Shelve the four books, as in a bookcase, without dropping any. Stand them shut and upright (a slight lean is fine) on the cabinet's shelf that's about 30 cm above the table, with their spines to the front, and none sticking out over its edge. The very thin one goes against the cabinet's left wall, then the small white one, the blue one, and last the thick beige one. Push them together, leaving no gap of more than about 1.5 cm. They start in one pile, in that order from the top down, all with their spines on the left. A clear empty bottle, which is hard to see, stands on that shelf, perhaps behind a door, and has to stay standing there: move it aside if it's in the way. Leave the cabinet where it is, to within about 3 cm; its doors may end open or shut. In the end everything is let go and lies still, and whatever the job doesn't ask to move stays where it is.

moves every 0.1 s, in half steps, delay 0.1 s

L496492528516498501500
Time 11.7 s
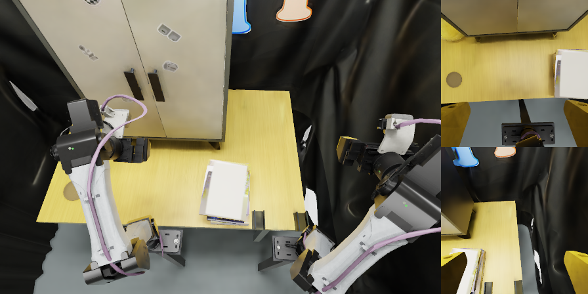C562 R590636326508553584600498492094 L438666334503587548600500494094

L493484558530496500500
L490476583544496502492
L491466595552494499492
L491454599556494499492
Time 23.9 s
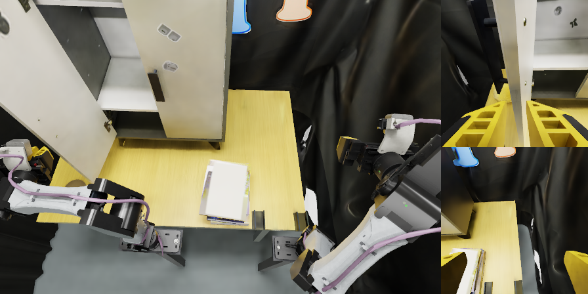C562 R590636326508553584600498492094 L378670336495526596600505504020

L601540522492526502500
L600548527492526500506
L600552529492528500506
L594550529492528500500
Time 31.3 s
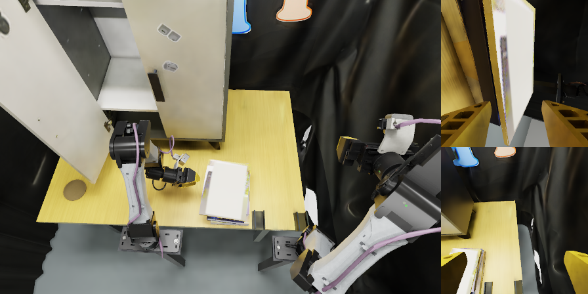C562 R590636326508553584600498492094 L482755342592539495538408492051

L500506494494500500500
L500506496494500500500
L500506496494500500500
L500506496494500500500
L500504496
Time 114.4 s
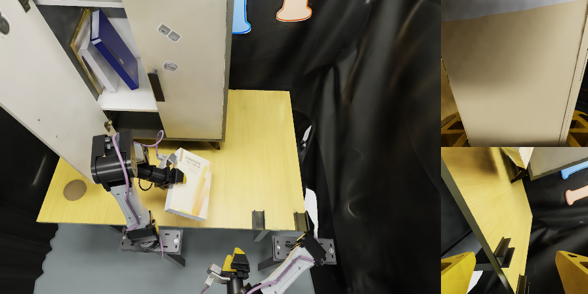C562 R516761278498520598530407520078 L467745338578563499563422502041

L460414504524482501490
L468422502522486499490
L466420506526486501490
L464418508530486504490
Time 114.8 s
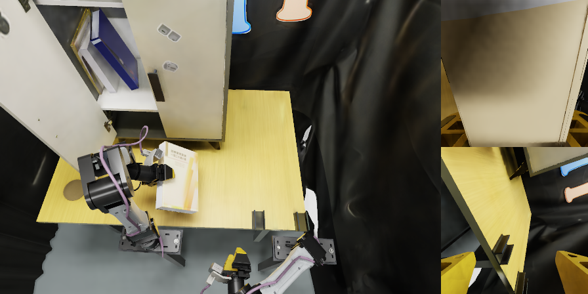C562 R518761278500520598529406519078 L457737340571569514569428503041

L470422510528488502490
L467416516534486506490
L463414520536486508490
L467420520536488508490
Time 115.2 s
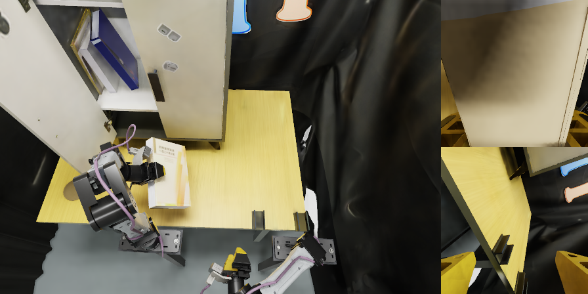C562 R518761278500520598529406519078 L449730340563573527574433505041

L461414528541488512490
L456408534545488516490
L462412536545490516490
L454400545551490521490
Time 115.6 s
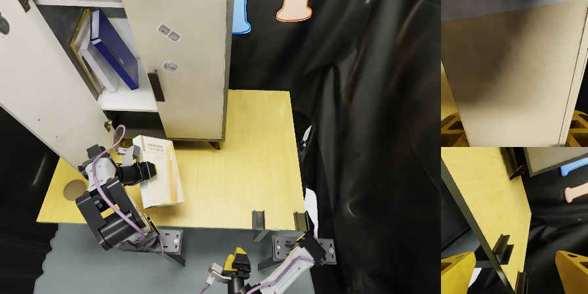C562 R518761278500520598529406519078 L442724339554575539578439509041

L447390551555490525490
L453398551551492523490
L451386557556492527490
L451378561560492531490
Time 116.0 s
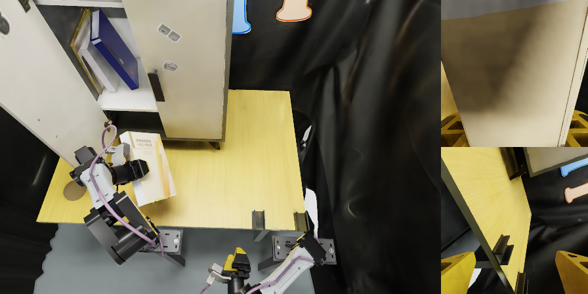C562 R517761278500520598529406519078 L436718340544575550582444511041

L457384558558494529490
L454368567564494535490
L452356573570494540490
L460366570566498538490
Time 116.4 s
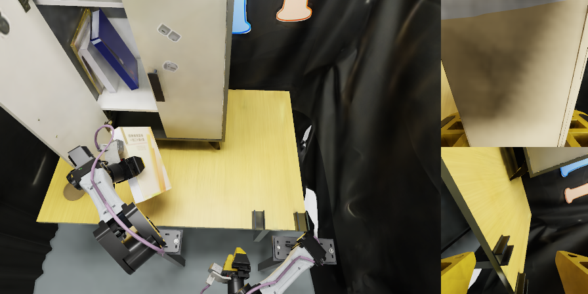C562 R517761278500520598529406519078 L433712342535573559585449512041

L462374566562502537490
L460360570566502540490
L464368566562504537490
L465372564560506537490
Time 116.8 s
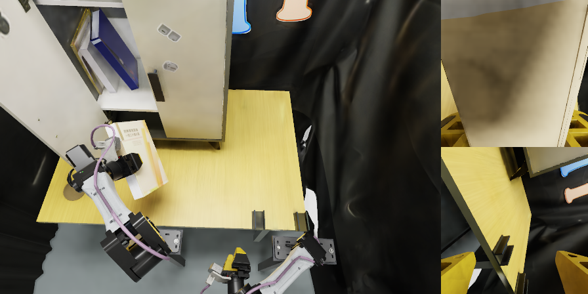C562 R517761278500520598529406519078 L431707343529570565587452513041

L462348570571506546490
L466354568567506544490
L468358566564508543490
L469368562560510541490
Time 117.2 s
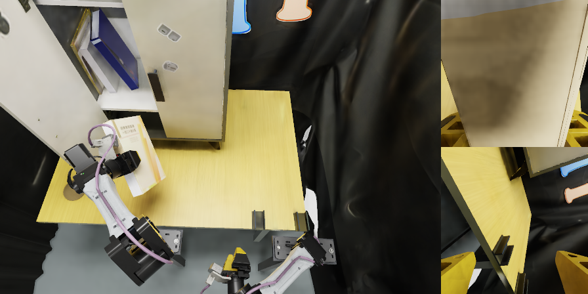C562 R517761278500520598529406519078 L429704345524568570588455513041

L469370560560508539490
L467344564571508546490
L470344566571510546490
L471348564569510546490
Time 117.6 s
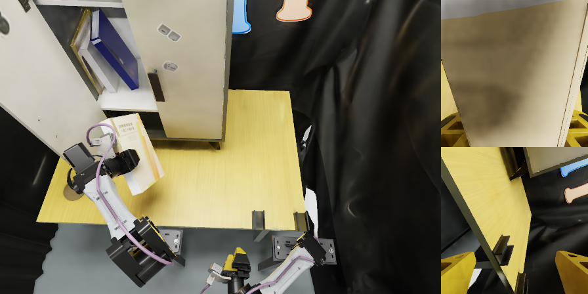C562 R517761278500520598529406519078 L429702346523566572589456513041

L473358560565512545490
L475362557560512543490
L477364555560512541490
L477364555558512541490
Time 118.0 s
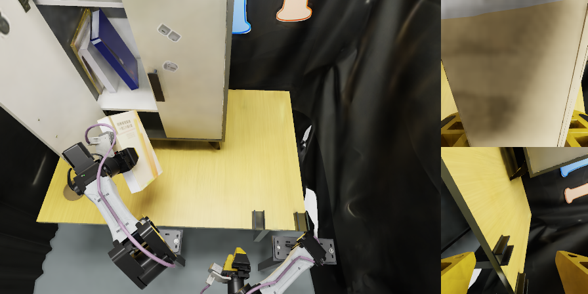C562 R517761278500520598529406519078 L428701347521564574590458512041

L473348560567510546490
L475364557560510541490
L477376553558508539490
L478406545548508531490
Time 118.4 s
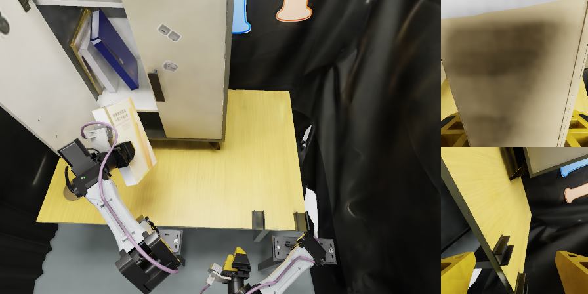C562 R517761278500520598529406519078 L427690349515555582594466505041

L480412543544506530490
L478408543546504532490
L478402543548504533490
L478398543550504535490
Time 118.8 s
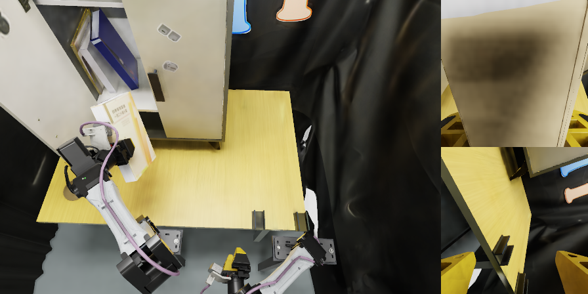C562 R517761278500520598529406519078 L427686351515552584594467503041

L478400543548504537490
L478402543548504535490
L478402541546502536490
L476402539546502536490
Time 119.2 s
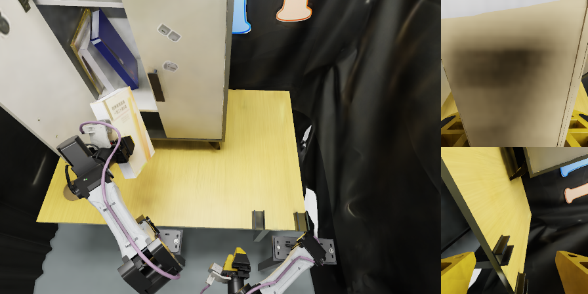C562 R517761278500520598529406519078 L427683352514548587595470500041

L476402539546502536490
L476406537544500536490
L476408535544500534490
L476410533542500534490
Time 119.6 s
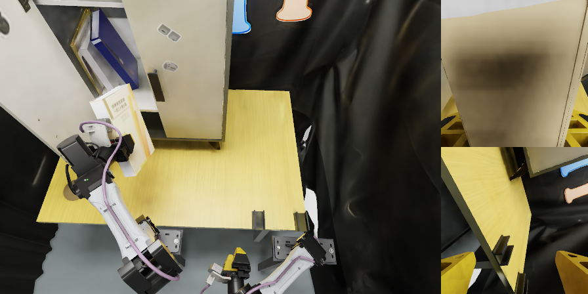C562 R517761278500520598529406519078 L427682353514545588596471499041

L472414534540500532490
L472416534540500532490
L472418534540500532490
L474418533540500532490
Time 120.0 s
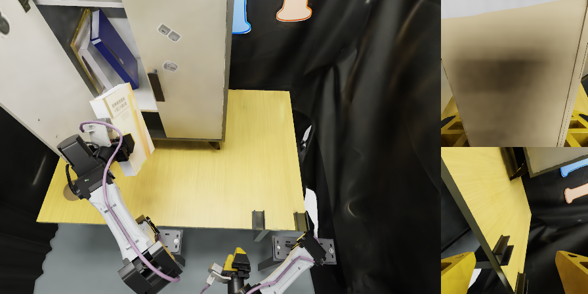C562 R517761278500520598529406519078 L428681353514544589596472499041

L476422531538500530490
L477428527534500528490
L479434525531500524490
L483440521527500523490
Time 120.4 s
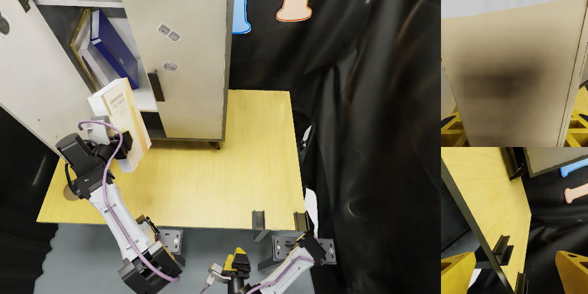C562 R517761278500520598529406519078 L426678355512540591597476497041

L485448519523500521490
L485454515521498517490
L487462513517498515490
L489472511515498513490
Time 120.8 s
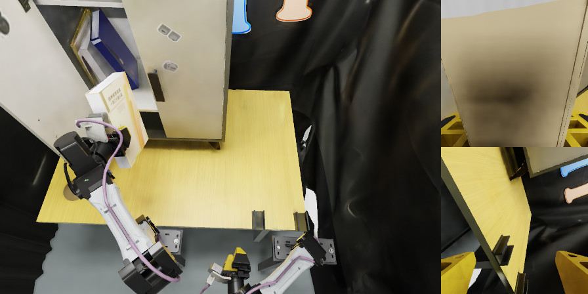C562 R517761278500520598529406519078 L425674356511535593598481495041

L490480509511498509490
L492486506506498508490
L494492504504498504490
L494494504
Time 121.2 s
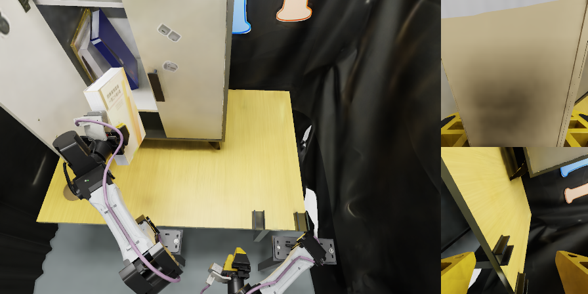C562 R517761278500520598529406519078 L425672357510532594599484495041

L494494504
L494494504
L494494504
L494494504
L494494504
L494494504
L494494504
L494494504
L489470521517494511490
L482446539531488516490
L481424549545484522490
L475414553555482525490
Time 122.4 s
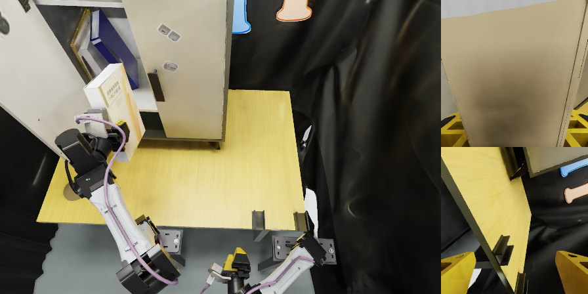C562 R517761278500520598529406519078 L425668360508527596599487495041

L473424554555480521490
L471434552553476519490
L475450551549476515490
L479456549549476513490
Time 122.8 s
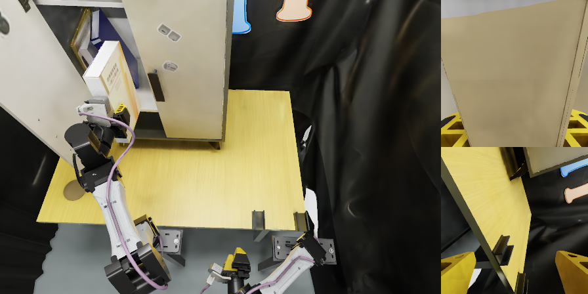C562 R517761278500520598529406519078 L426659368505506600600496495041

L480464545547478511490
L482466541549476509490
L482470539546476507490
L482470539544474508490
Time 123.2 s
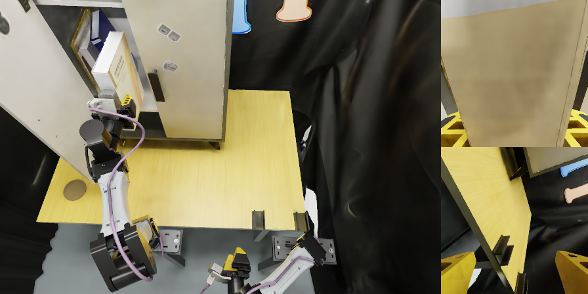C562 R517761278500520598529406519078 L429661378505494600600500495041

L481476547540476506490
L477480555536474504490
L472476540532476502490
L466468544528476502490
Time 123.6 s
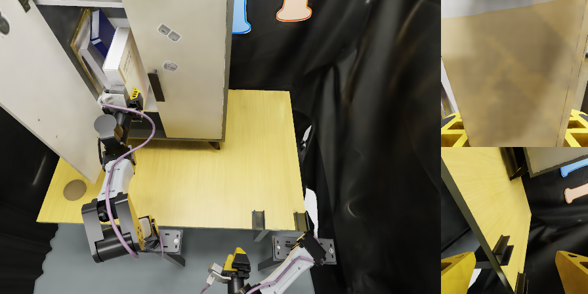C562 R517761278500520598529406519078 L431667389504489599600500496041

L463450550530476502490
L463434564534476504490
L466418546536476506490
L468420544536480506490
